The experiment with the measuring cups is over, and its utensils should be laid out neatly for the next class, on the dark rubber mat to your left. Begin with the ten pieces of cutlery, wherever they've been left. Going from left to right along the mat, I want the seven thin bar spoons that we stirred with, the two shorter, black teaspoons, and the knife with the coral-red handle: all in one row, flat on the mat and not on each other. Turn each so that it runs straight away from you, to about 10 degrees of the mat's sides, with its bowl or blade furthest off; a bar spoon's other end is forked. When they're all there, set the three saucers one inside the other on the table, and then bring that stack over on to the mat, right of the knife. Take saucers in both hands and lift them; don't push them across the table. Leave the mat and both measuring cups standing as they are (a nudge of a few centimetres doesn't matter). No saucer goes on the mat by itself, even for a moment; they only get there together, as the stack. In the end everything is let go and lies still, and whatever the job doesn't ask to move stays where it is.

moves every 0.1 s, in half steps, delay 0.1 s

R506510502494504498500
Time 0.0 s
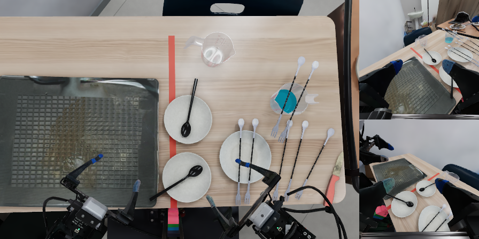C585 R529655235426516565565494576094e577627151 L475659239556524579579515440093e437632146

R512518507486510495500
R521540514471520488493e519484509
R529556520459528483493e521488514
R531568516451528480481
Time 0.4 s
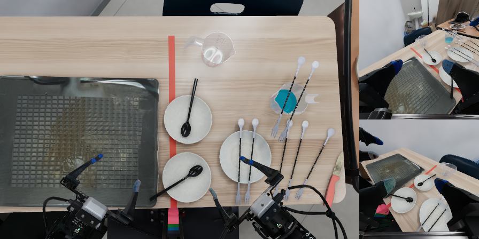C585 R534663238438535570576503565088e578627152 L475659239556524579579515440093e437632146

R533568521449532480484
R534566527451534480476
R532564526451534480483
R534564527451534480476
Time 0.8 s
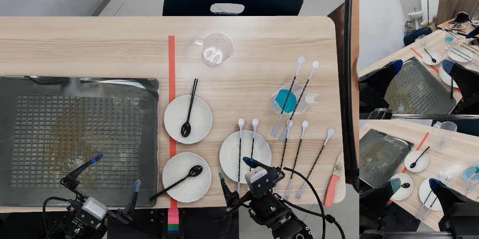C585 R543681241466573560592512538054e577633161 L475659239556524579579515440093e437632146

R534564527451534482484
R534566529451536482476
R536568529449536480483
R534564529453534480485
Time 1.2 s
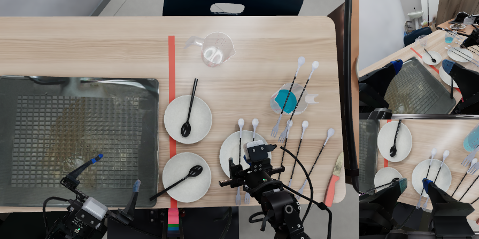C585 R549694244487592537599509513027e573640173 L475659239556524579579515440093e437632146

R534560527455532483493
R523542518467522487500
R517526515481514491500
R507512509490506495500
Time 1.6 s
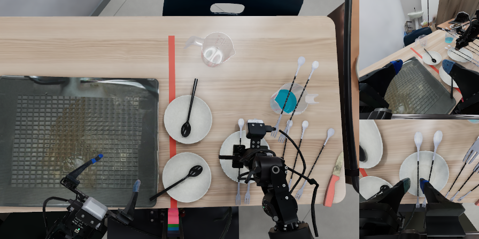C585 R555704247501599514600500494021e568644187 L475659239556524579579515440093e437632146

R504502504
R502498504
R500498504
R500498504
R500498504
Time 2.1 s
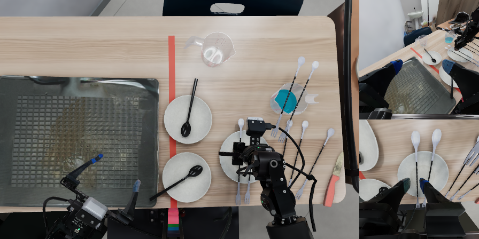C585 R555704247501599513600500494021e567645189 L475659239556524579579515440093e437632146

hold
hold
hold
R502510500
R502520500
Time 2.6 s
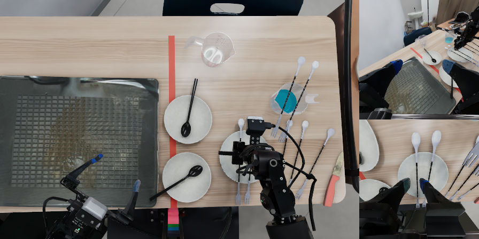C585 R555704248502599513600499493021e567645189 L475659239556524579579515440093e437632146

R502536498
R502544498500496500500
R502540496
R502530500
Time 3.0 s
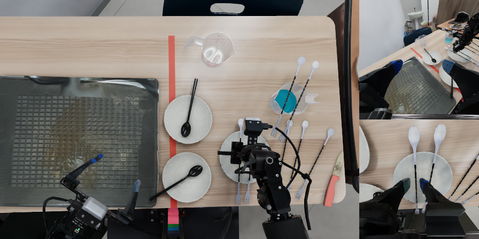C585 R556712247502599513600499494021e565646189 L475659239556524579579515440093e437632146

R500514502500498500479
R500504500500498500479
R500500502500500500492
hold
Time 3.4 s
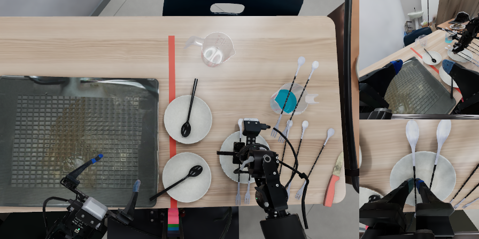C585 R556714248502599513600499495004e564646190 L475659239556524579579515440093e437632146

hold
hold
R500482500
R500464500
R468454522505508508497
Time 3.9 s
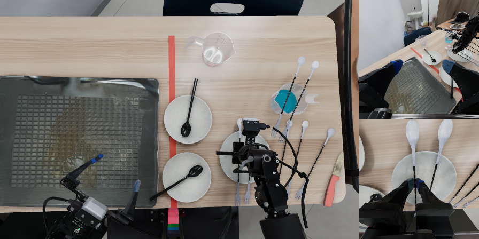C585 R554711248501599512600500496004e563646191 L475659239556524579579515440093e437632146

R441452538509518515497
R402464555512526525497 L504514506499496510500
R381478567514528529497e439512540 L507528515497492518500
R377488567512530531497e427508541 L520556530493484536482
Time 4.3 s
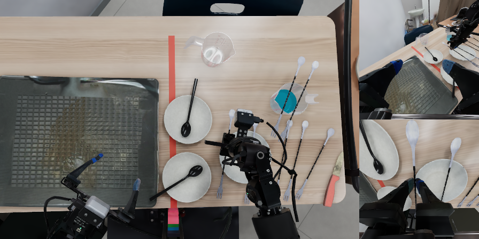C585 R538704257490597520597514479004e556647195 L475662240552529580579520442093e439635148

R381492565510530529497 L527580542492478552482
R377492563510532531497 L539590547490476555460
R383490565510532529497 L540594551490474557464
R387492560510530529497 L542592549490474555460
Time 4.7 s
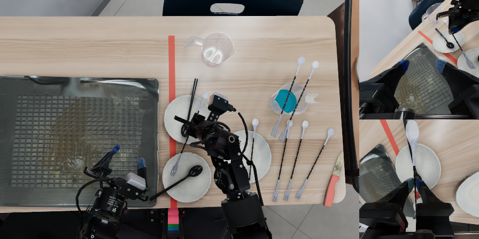C585 R510702273476591534584538460004e539646203 L480682251513552585571555456041e453646158

R391492556508528527497 L541594545490476555477
R421496536502522520497 L532570532491484539490
R454498525501512510497 L525548518492490525500e524514558
R485502511502506502497 L507522509497494514500e499508534
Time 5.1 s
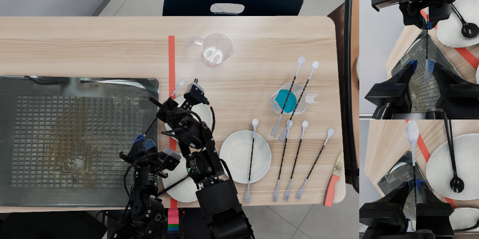C585 R495701280469586541572550451004e531643209 L485694257489556582560569461024e464652169

R500502502 L506508504
R504502498
R502504498
R502502500
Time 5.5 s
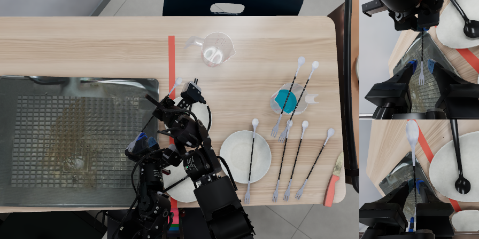C585 R495701280470586542572549451004e531642210 L485695257488556582559570461024e464653171

hold
hold
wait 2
L489512507500502500500
L477522512
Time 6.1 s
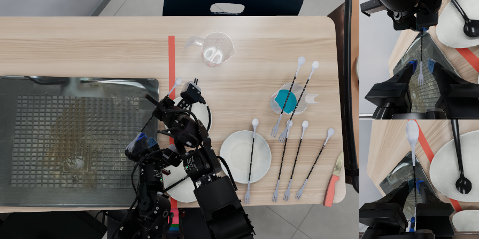C585 R495701280469586542572550451004e531642210 L485696257489556582559570460024e463653172

L472526522
L476526528500500502500e481502535
L487514519500500500475e484502527
L495502508500502502475
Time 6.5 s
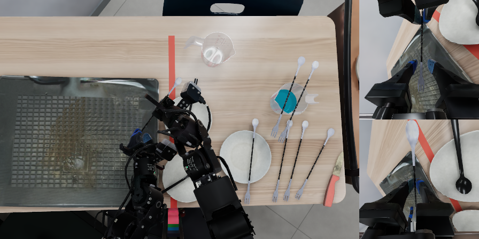C585 R495701280469586542572550451004e531642210 L480701262488557582558571460011e461653175

L504498502500500500489
L504498500
L504500500
L504498500
L504498500
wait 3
R500500500500500500514
R500500500500500500514
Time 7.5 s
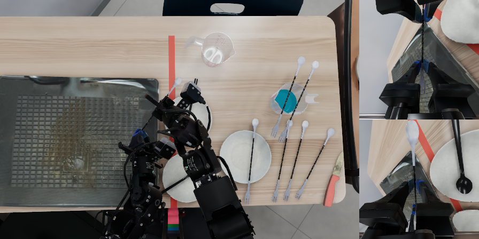C585 R495701280469586542571550451006e531642210 L480701261488557581558571459004e460653176

R500500500500500500510
hold
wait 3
R506488494
R511474489
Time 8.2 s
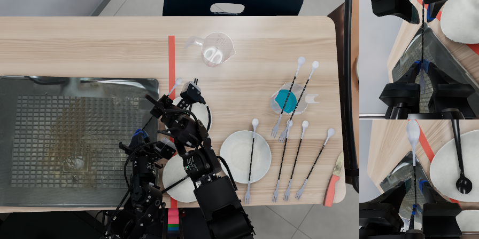C585 R496699279469586541571549450016e535643208 L480701261488557581558571459004e460653176

R542470473498494496500 L484500497500498498496
R569474457494486494500 L469502492498496496496
R600494451491482487500 L425504480496488496496e453492480
R608506448489478485500 L396506472496482494496e440486471
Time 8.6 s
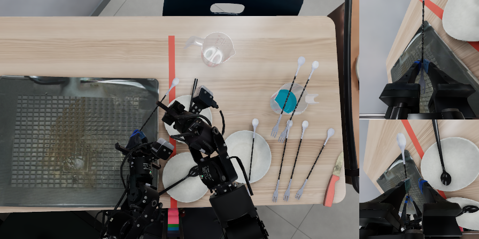C585 R508696272470589535577544454016e545645204 L475702259488559580562567460004e456652174

R612514444487476485500 L376504469498480494496
R613518442487476483500 L372502466499480492496
R611518442487476483500 L366502464496478494496
R609516442487474485500e557488466 L368502464496478494496
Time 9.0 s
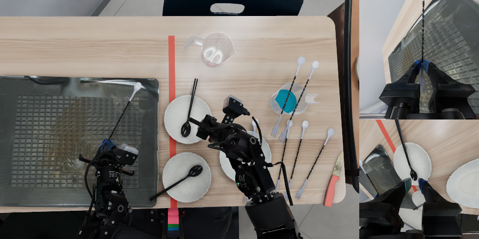C585 R534700260477595520590529467016e562644199 L447703251479562576573561470004e444647167

R611516442485476487500e553484466 L370502466497480492496
R613516442485478487500 L368502464496480494496
R608514446487480485500 L364502464496478496496
R598516447487482487500 L367506460494478494496
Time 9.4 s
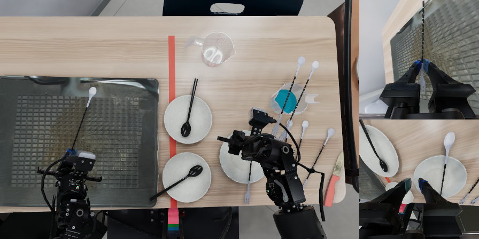C585 R553702250484598509596518480016e571640194 L425704245474565572580556478004e436642163

R569512461491486491500 L366506462494480494496
R546506473492492493500 L364504462494480494496
R519502487 L363504460494478494496
R507502492 L363504460494478494496
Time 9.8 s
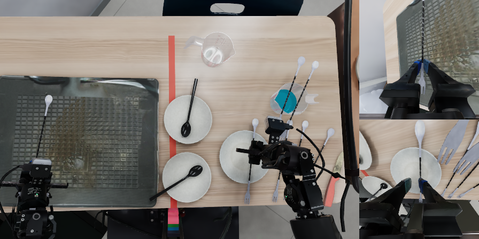C585 R563704245489599504598512486016e576638192 L400705238470569566586549488004e430638163

R500502496 L370510462494478494496
Re510490503 L376510469496478494496
Re512488503 L419524478498486496496
R504498500 L457536487498492500496
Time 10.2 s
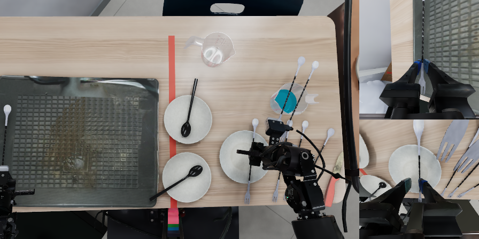C585 R563704244488599502598512486016e577637192 L377709231465572560589545498004e427637171

R502496504 L488538493
L498528496
L500514498498498500514
L500508498500500500513
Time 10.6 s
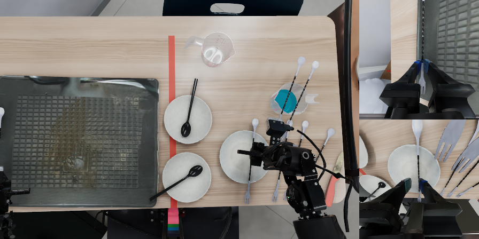C585 R563704244488599503598512486016e578636192 L376713231465573559589545499006e427639176

L502500498500500500510
L502496496
L505468492
L503442488
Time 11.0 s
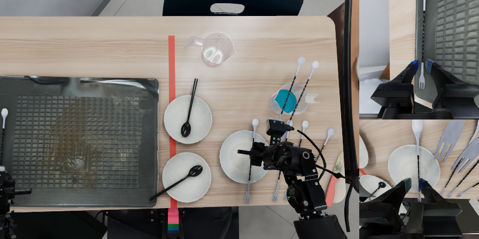C585 R563704244488599503598512486016e578636192 L378712230465574558590543499016e427638173

L503436492
Re508490503 L504442498
Re508490503 L504468496
L498486500
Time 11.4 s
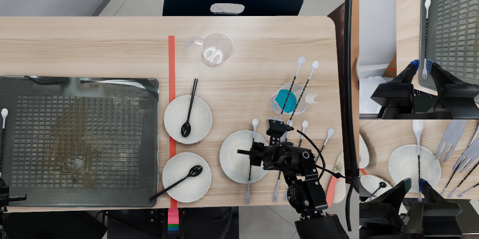C585 R563704244488599503598512486016e579635192 L378702228465573559590544498016e425633164

L496496500
L496496500
L496496500
L496496500
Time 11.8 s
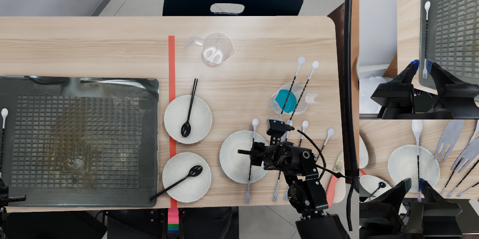C585 R563704244488599503598512486016e579635192 L378702228465573559590544498016e425633164

L496498500
hold
hold
hold
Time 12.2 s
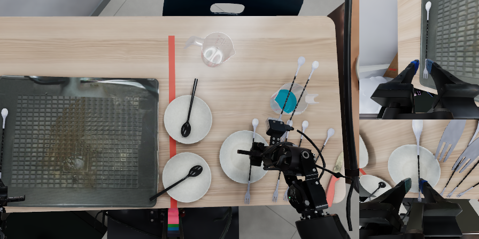C585 R563704244488599503598512486016e579635193 L378702228465573559590544499016e425633163

R502510500 L516498503500502500500
R504518500500496500500 L531496508500506502500
R504536498 L569490517502512502500
R498548500500496502500 L601488520504514502500
R496542496 L625484523504518502500
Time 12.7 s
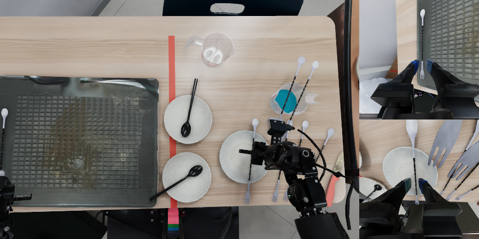C585 R565710245488599503598512487016e577636193 L389699231466571561588547494016e426632160

R496530496 L632478526502520504500
R496516500500498500484 L636476526502522504500
R494508500500498500484 L636472526502520504500
R494486502500498500495 L635470524502518504500
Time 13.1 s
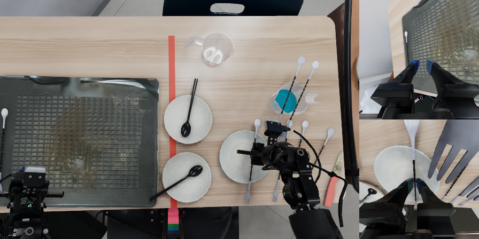C585 R565713244488599503598512487004e576637194 L413694236470569566583553483016e430634155

R494468500 L636466526502520504500
R461456513501506510500 L634460526502518504500
R430452527503516516500 L632456528502518504500
R391468538506520525497 L634460526500518504505
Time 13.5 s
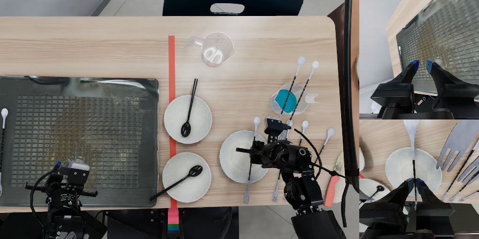C585 R560706246485599503597516481004e575638195 L437687240473568568577558473016e435639157

R366484548508524533497 L634462526500518506505
R360492548507526535497 L639474524502520506500
R366490550506528531497 L641484525502520506500
R368492548506528531497 L639508518499522508500
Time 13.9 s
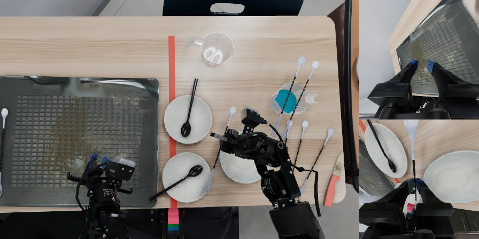C585 R533704256466593513586536465004e565643198 L463681245476566571569563464021e445647164

R366490550506526533497 L637526516499524510500
R374492543504526530497 L622546509499522510500
R381492541504526528497e411514513 L610556506501520510500
R412494529502518522497e431508509 L574548504499516508500
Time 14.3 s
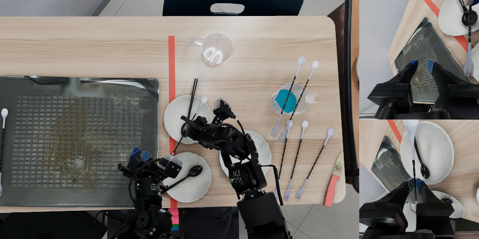C585 R508702265452584525569554452004e551647201 L486689248481564574559568456021e458652171

R439496517501512514497 L550534502500512504500
R475498510502506506497 L524512504
R490498503 L514504501e499502514
R492498499 L508496503e495502512
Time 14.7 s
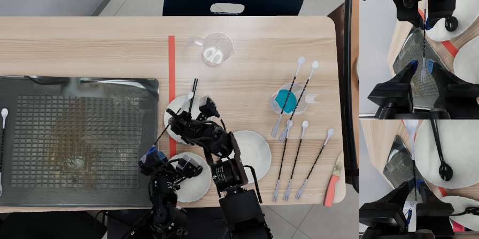C585 R502702268449581528564558449004e544647202 L492693248484564575556568453021e462653173

R492496501 L506496502
R492496499 L504500500
R492496499 L504498500
R494498500 L504498500
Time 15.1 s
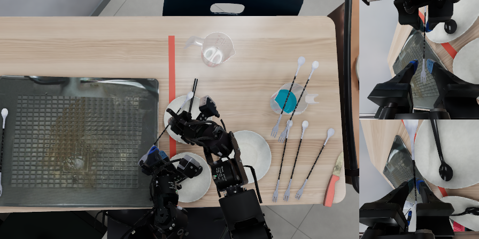C585 R501702268449581528563558449004e543647202 L493693248484564575556569453021e462653174

R496500500
hold
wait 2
L495514510
L487526519498502502500
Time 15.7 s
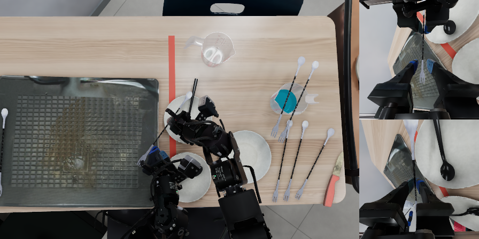C585 R501702268448581528563559449004e543647202 L493694249485564575555569453021e461653175

L480534525
L476534526
L485522515498500502479e490500521
L490510505498500502479e489500513
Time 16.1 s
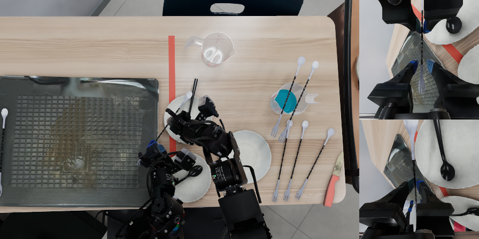C585 R501702268448581528563559449004e543647203 L490700253485565574555568451009e461653178

L498500502500500502491
hold
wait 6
R500500498500500500514
R500500498500500500514
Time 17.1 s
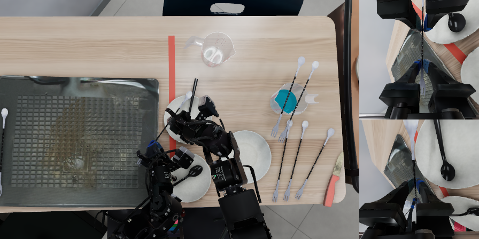C585 R501702268448580528563559449006e543647203 L490700253484565574554569451004e460653179

R502500500500500500510
hold
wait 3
R508488497
R517476491
